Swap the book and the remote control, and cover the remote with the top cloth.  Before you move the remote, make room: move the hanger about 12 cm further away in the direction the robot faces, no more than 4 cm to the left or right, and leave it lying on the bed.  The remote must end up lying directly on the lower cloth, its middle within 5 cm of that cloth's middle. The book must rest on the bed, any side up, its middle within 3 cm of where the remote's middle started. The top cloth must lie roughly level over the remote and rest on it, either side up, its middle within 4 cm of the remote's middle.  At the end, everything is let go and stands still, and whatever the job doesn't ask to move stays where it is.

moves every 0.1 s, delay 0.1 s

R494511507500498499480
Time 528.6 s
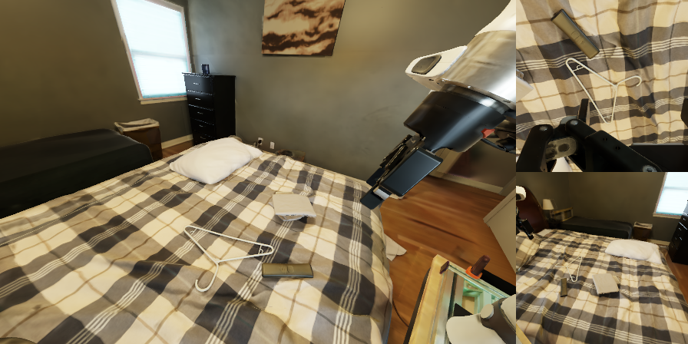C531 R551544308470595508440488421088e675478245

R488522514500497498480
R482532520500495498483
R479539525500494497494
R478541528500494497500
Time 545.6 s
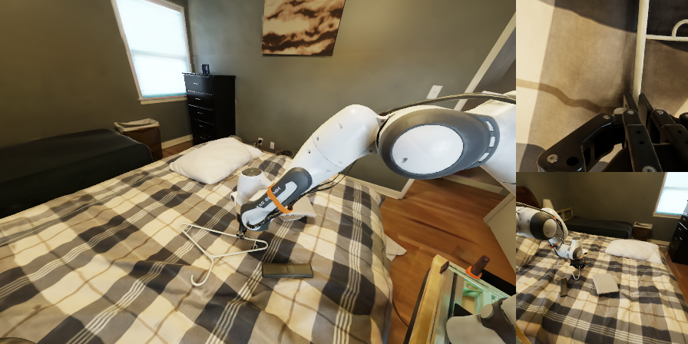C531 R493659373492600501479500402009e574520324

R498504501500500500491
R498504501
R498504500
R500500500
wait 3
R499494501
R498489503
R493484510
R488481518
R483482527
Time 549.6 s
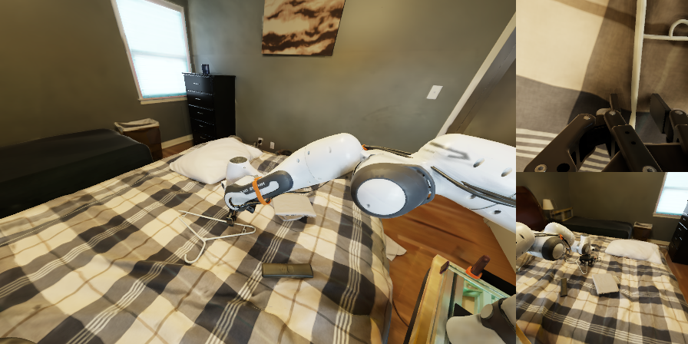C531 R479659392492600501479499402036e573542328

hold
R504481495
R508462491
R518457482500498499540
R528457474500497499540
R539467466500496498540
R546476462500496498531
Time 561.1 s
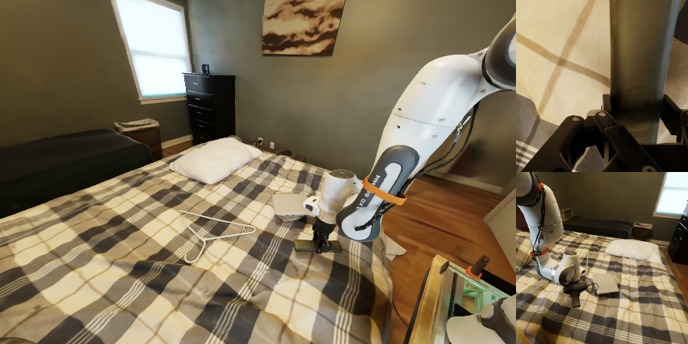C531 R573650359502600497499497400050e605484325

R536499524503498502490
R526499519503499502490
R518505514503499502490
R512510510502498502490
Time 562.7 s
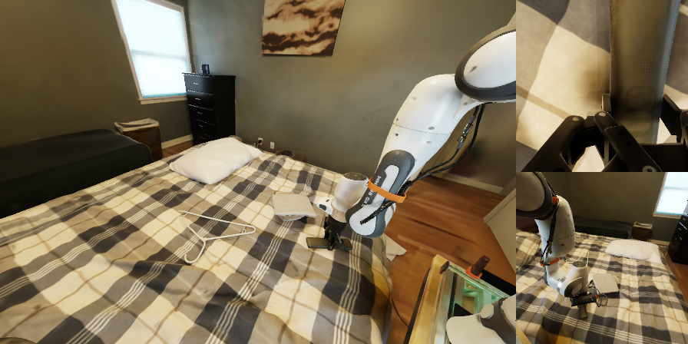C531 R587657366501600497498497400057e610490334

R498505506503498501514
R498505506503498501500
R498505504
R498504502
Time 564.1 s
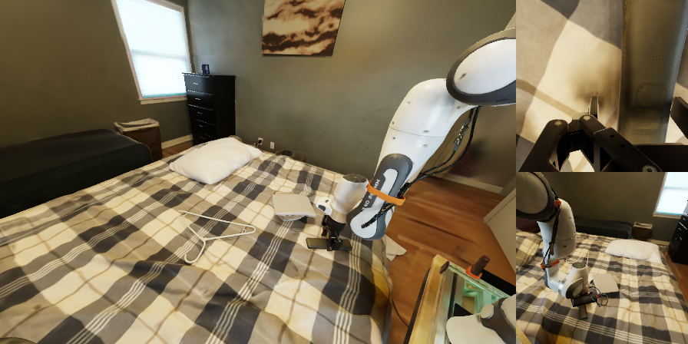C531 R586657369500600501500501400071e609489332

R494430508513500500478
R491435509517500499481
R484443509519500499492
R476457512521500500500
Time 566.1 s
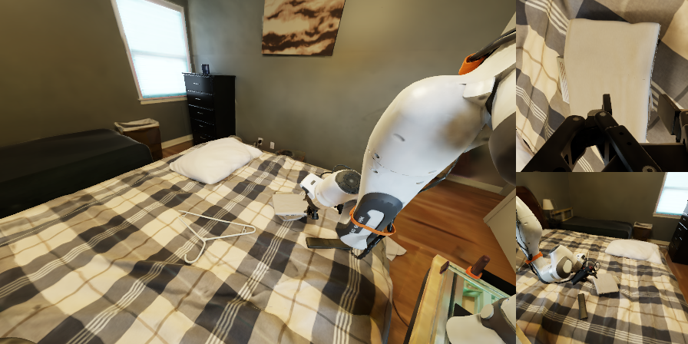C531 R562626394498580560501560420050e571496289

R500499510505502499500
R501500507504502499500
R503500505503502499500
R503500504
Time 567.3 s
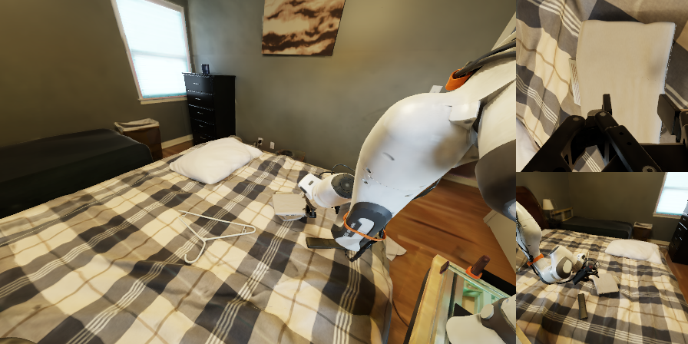C531 R562626397501576565500565424050e568500287

hold
hold
R491511499
R483522499
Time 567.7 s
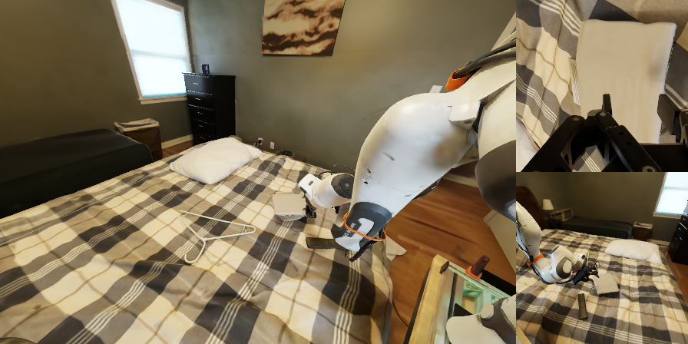C531 R562626396500577564500564423050e567501287

R479532501
R479540504
R485543509
R490543513
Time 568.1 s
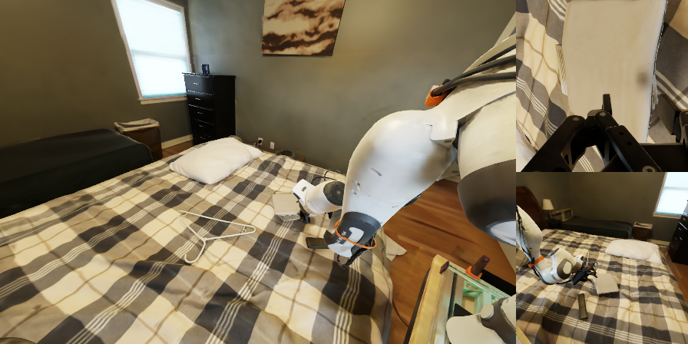C531 R556633395499577564502564423050e565506287

R496538516
R499532516500503501500
R500525514500503501500
R499519512
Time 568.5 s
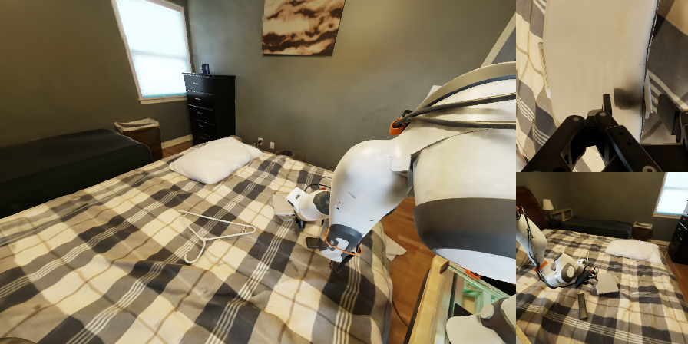C531 R554644398500577564502564423050e561516290

R499512508500502502460
R499508505500502502460
R499505502500502502460
R500505501499502502464
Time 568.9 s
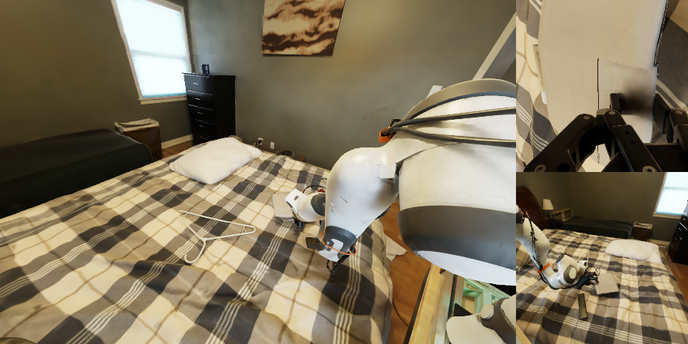C531 R554646400500577564502564423031e560519292

R501505501499502502474
R502504502500502502483
R502505502499502501485
R502505501499501501485
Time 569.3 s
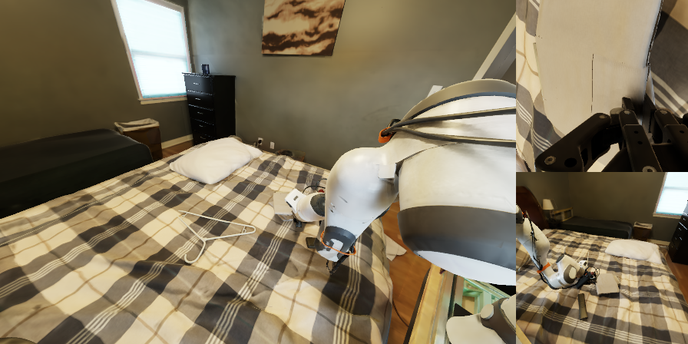C531 R553646400500577564501564423014e560519292

R502494503499501500485
R502483504
R503464507
R503447509
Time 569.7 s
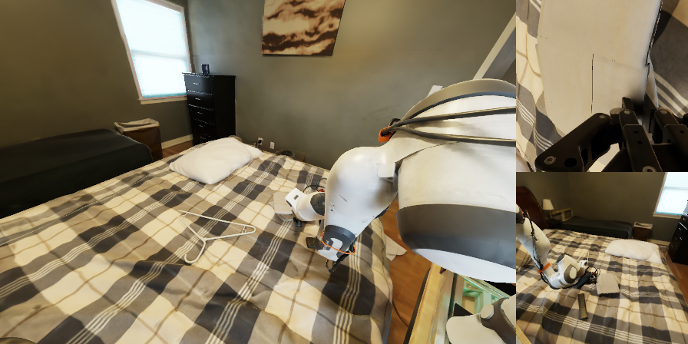C531 R553645401500576565500565424014e561518292

R506434513
R510428512497500498490
R514432512496499498490
R517439511495499498490
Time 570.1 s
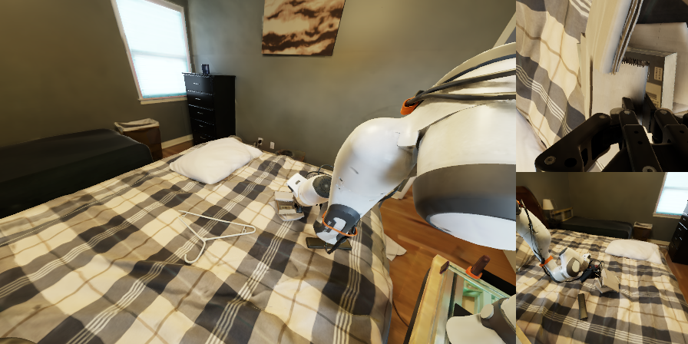C531 R554627410500574567498567426014e565507294

R514459502495499498490
R510476495495499498490
R506489490495498498490
R504496488496498498490
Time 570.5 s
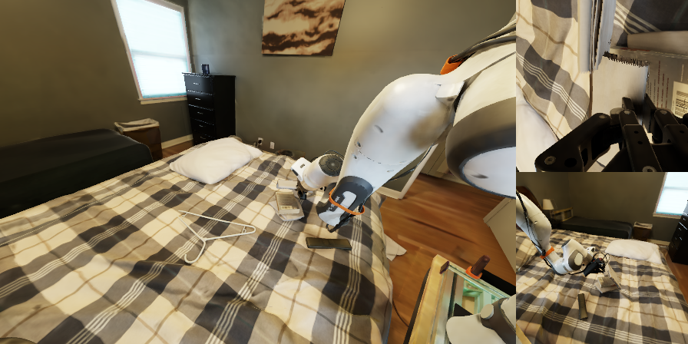C531 R557618414500575567497567425014e571498295

R504497489496498498490
R503497490496498498490
R502495491497498498490
R501494494
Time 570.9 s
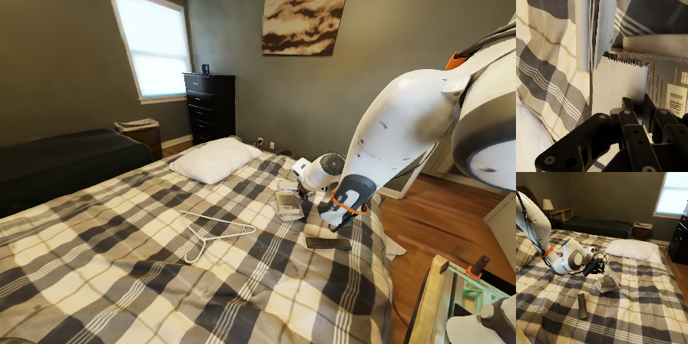C531 R557618412500576565500565424014e572496295

R501495496
R501497498
hold
hold
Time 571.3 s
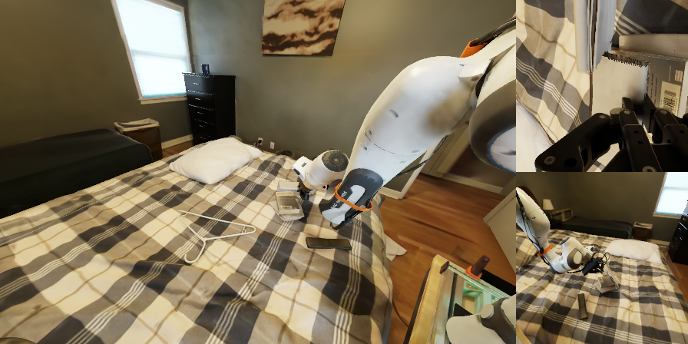C531 R557617411500577563500563423014e574494295

R500501502
R500501502
R500501503
R500502503
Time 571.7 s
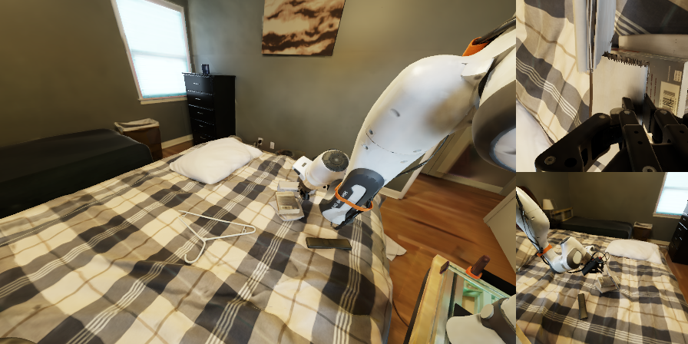C531 R558616410500577563500563423014e574493295

R500502503
R500502503
R500502503
R499501503
R498500502
R497499502
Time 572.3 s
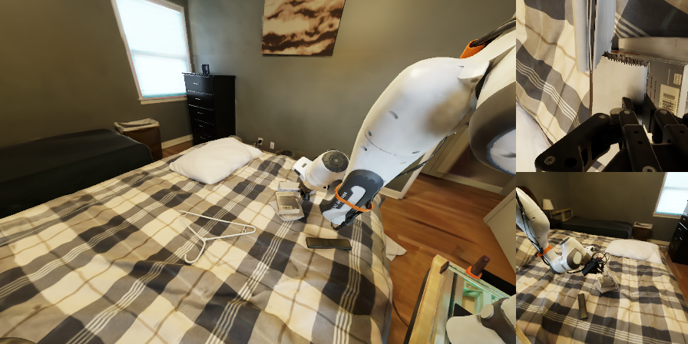C531 R558617411501577564501564423014e573494295

R497499502
R498500501
hold
hold
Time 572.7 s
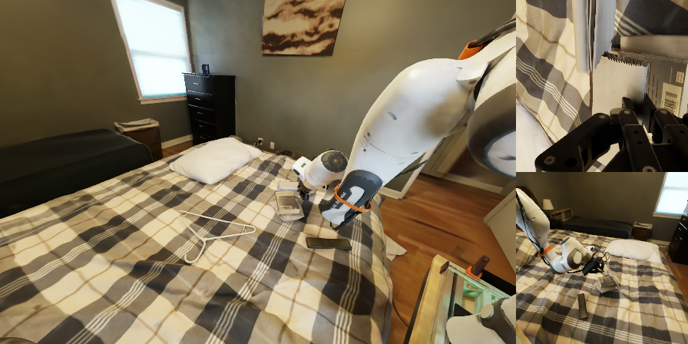C531 R557617411500577564501564423014e573494295

hold
hold
hold
R514500503500503501490
R528500505500505501490
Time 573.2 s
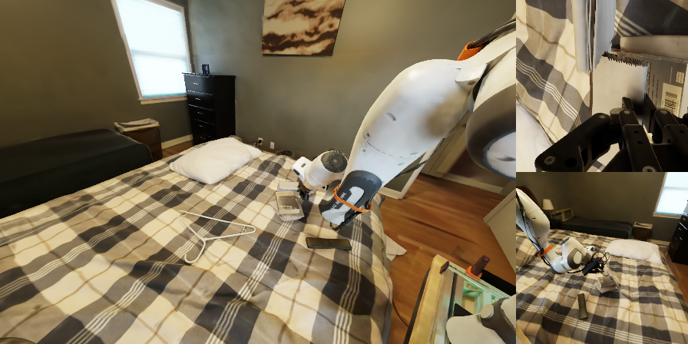C531 R558617411501577564500564423014e573494295

R541501508500507500490
R549501508500507501490
R550503508500507501490
R550504507500508501490
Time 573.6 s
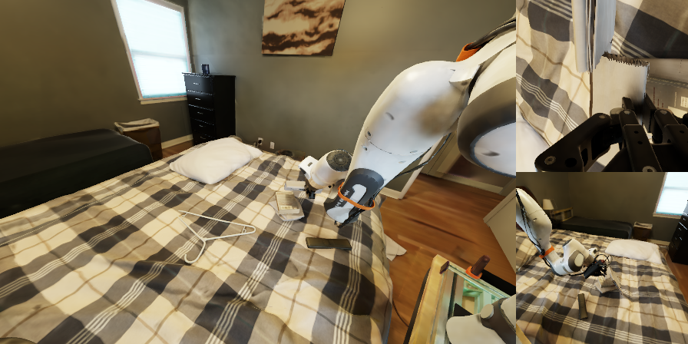C531 R570617414506577564495564423014e574494298

R548506506500508501490
R546507506500507502490
R546508506500507502490
R546509506500507502490
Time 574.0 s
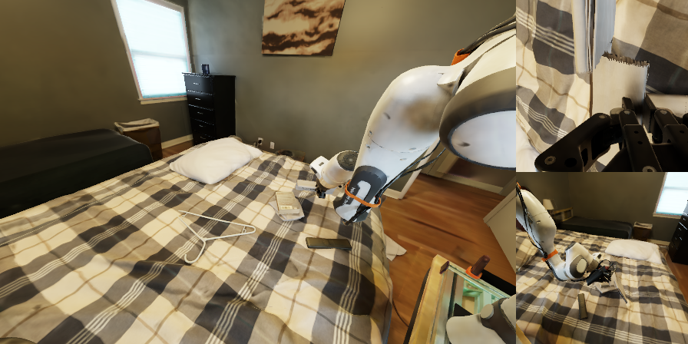C531 R585619417512577563488564424014e576495303

R545510506500507502490
R544511505500507502490
R543511505500507502490
R543512505500507502490
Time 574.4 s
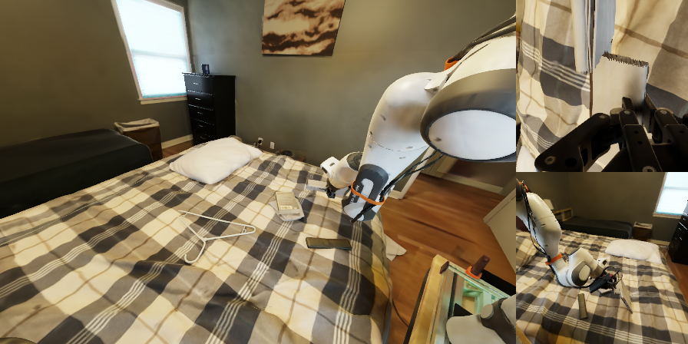C531 R599621420517577562482564426014e578496309

R543514505500506502490
R542516505500506502490
R536524502500504502490
R529531499
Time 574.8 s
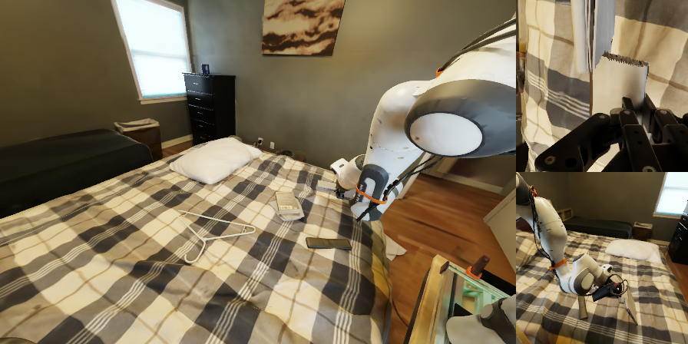C531 R613624422522576561476564427014e579500316

R514538490
R503542484
R494544479
R491543476
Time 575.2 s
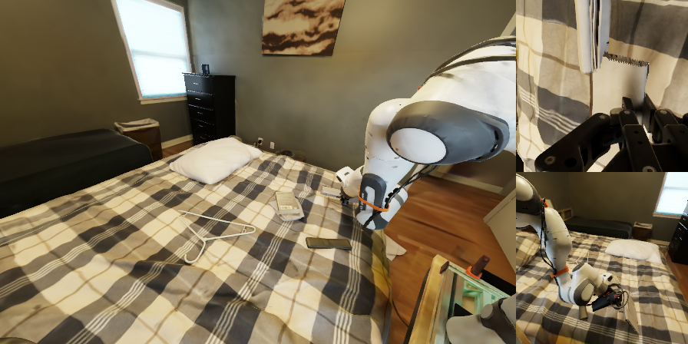C531 R617635418521577560475564427014e578507321

R494531483
R495527485
R495523488
R495522489
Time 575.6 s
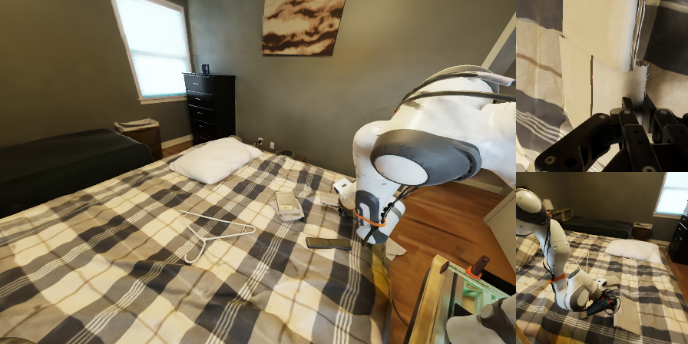C531 R615643413521577560476563426014e574514321

R496517491
R497515492
R498513493
R498512494
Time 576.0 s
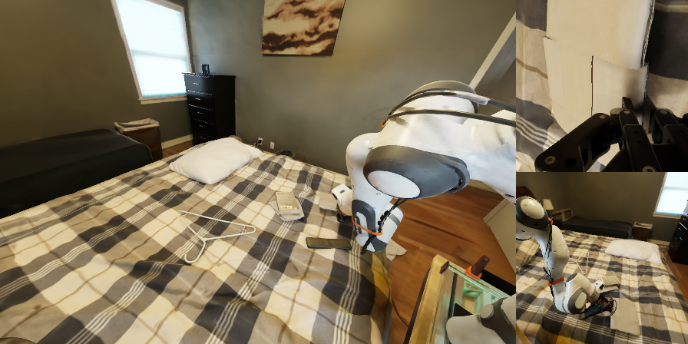C531 R614649410521577560476563427014e571520320

R498511494
R498509495
R498508495
R498508494
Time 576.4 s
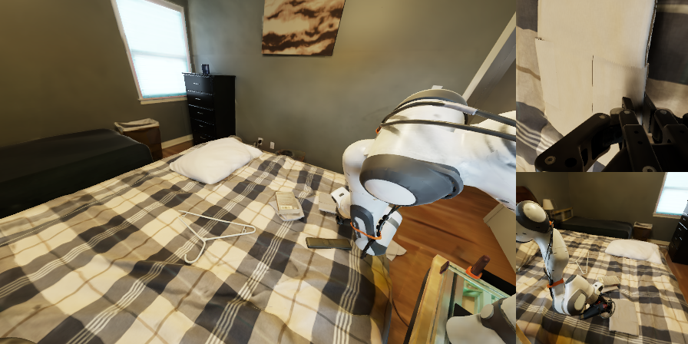C531 R614652409521577560476563427014e570523320

R498508494
R498507495501500501526
R499504497501499501526
R500502498501499501525
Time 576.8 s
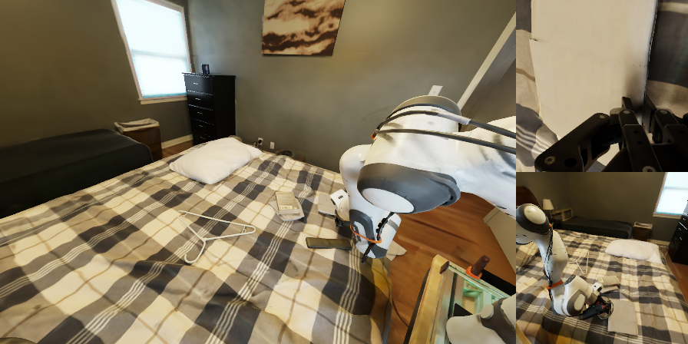C531 R613654407521577560475564427024e568525318

R501501499501499500516
R501503497500499500506
R500504495
R500504495
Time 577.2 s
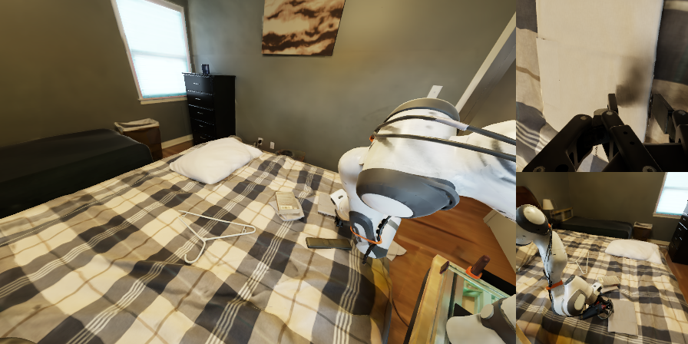C531 R613653408522576561475565428040e568526317

R500504495
R501504495
R501504495
R501504495
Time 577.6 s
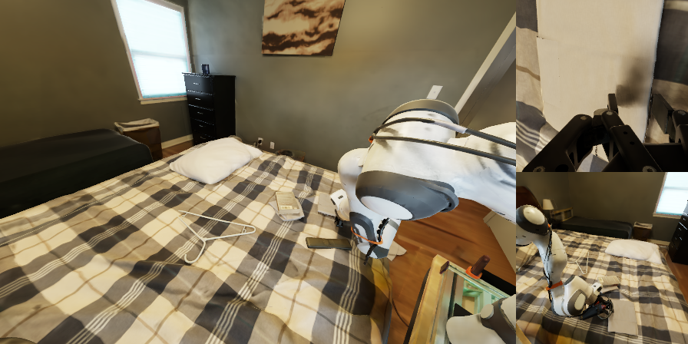C531 R613653408521576561475565428040e567527317

R496488487
R491473479
R482463479499498500514
R473456481499496500514
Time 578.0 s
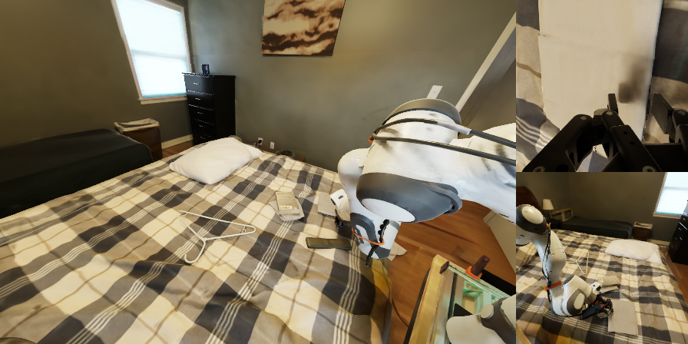C531 R611650407521575562477566428043e566524313

R467457485498495500511
R466461489496494499500
R465468492496494498500
R464473495495494497500
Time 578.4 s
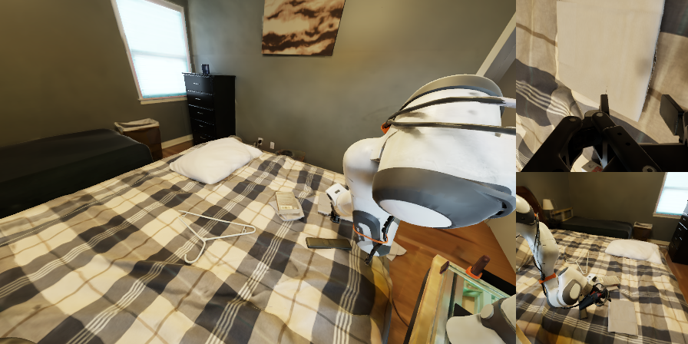C531 R599639406516574565482567428054e564517304

R462480496496493497500
R460486498496493497500
R458492500496492497500
R457495502496493497500
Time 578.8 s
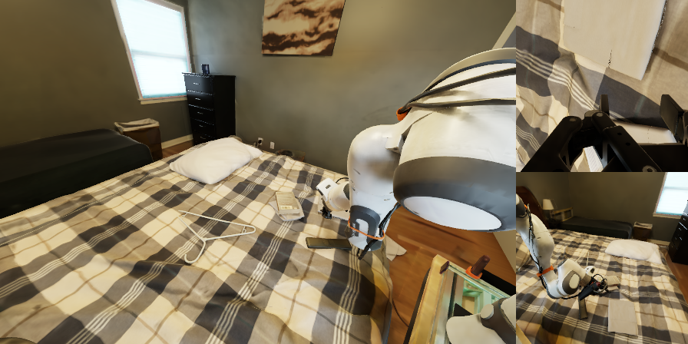C531 R586635406512574566488567427054e564511299

R457496504497493496500
R456497505497492496500
R455498505497492496500
R456499505497492496500
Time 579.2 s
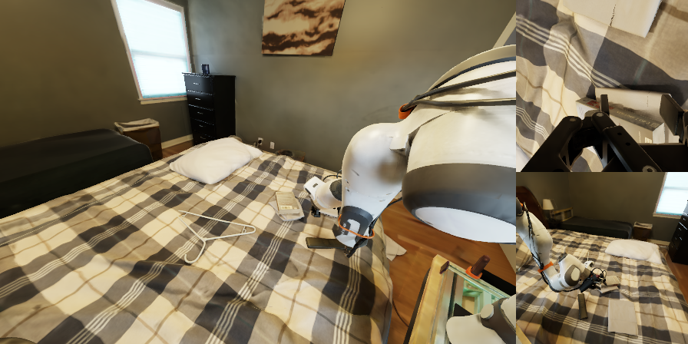C531 R572634407508575566495567426054e564511295

R459500505497493496500
R464501504498494497500
R470502503498494497500
R482503502498496497500
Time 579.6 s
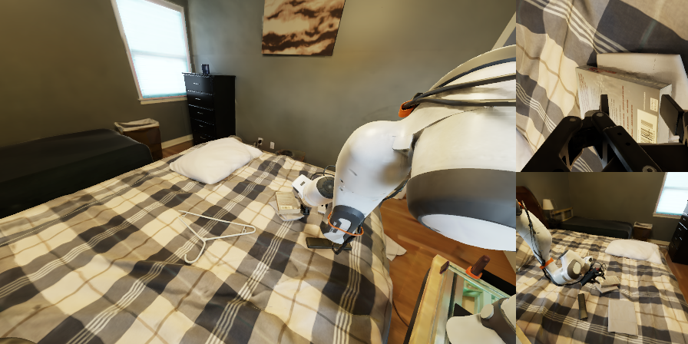C531 R561634409505575566500566425054e563511294

R486503502498497496500
R488503502498497496500
R488503502498497497500
R489503501498497497500
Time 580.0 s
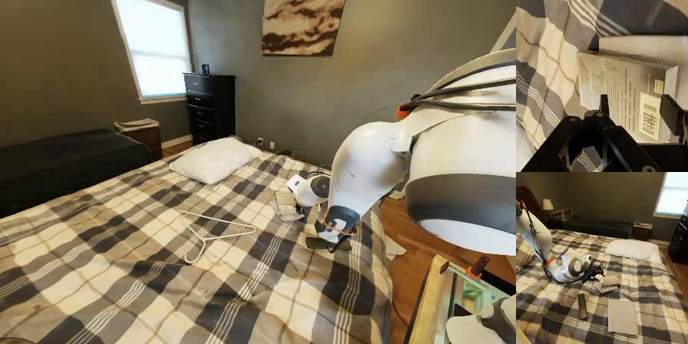C531 R555634410503574567503567426054e563512294

R491503501498498497500
R491503501498498497500
R491502500498498497500
R492502500497498497500
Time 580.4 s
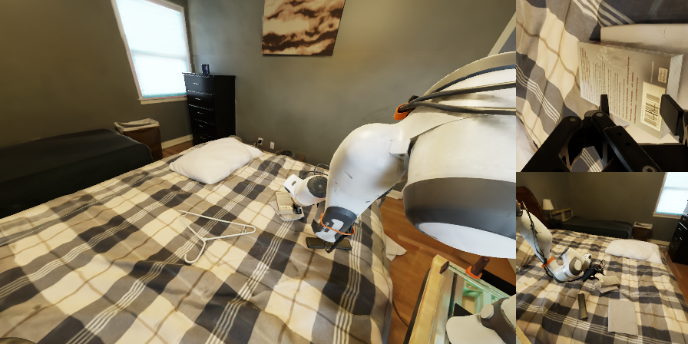C531 R551634410502574567504567426054e562513293

R495502500497498497500
R498502499497499497500
R500502499498499497500
R501502499498499497500
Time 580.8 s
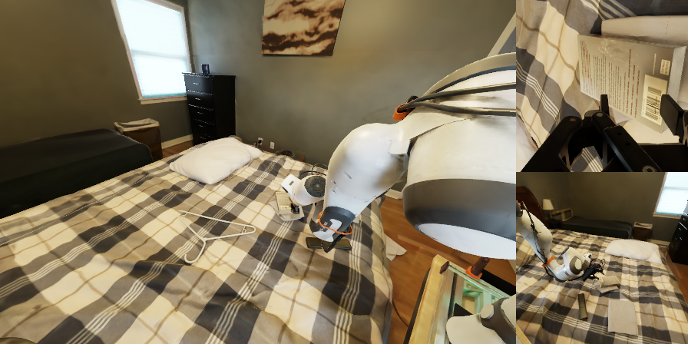C531 R550634411501574567505567426054e562513293

R501502499498499497500
R501502499498499497500
hold
hold
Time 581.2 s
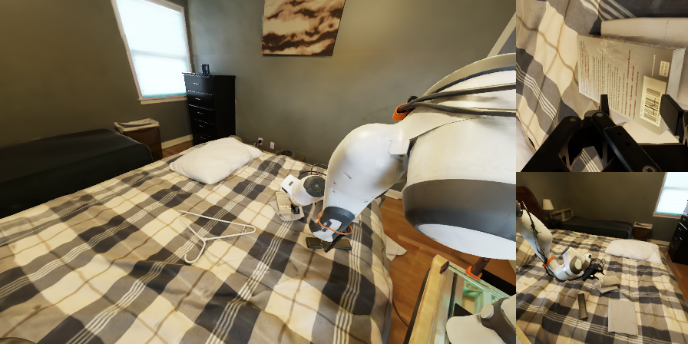C531 R550635410503575566507566425054e562513294

hold
hold
hold
R500498499
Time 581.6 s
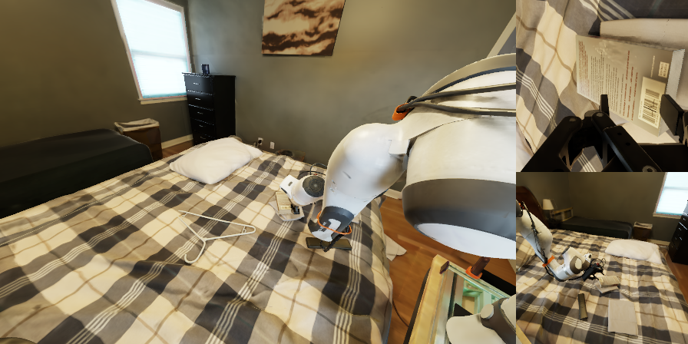C531 R550635411503575566508566425054e562513294

R500498499
R500498498
R500499498
R501499498
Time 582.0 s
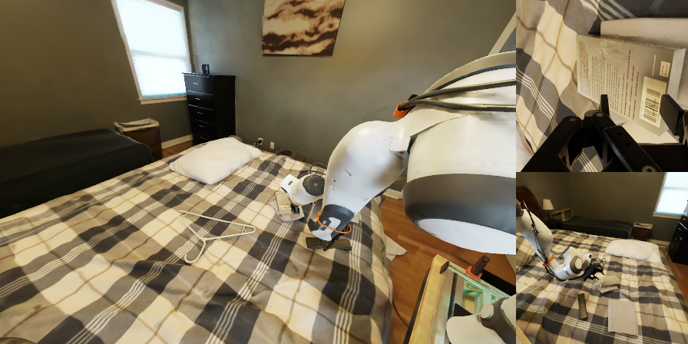C531 R550635411503575566508565425054e563513294

R502500498
R502500499
R502500499
hold
hold
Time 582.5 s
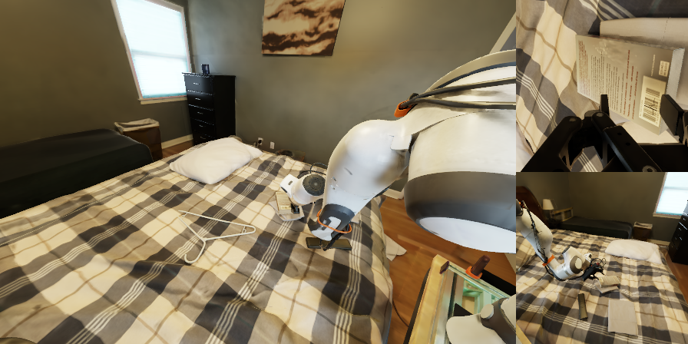C531 R550635410503576565508565424054e563512294

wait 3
R498513501500501501500
R496526501
R496537504
R496544510
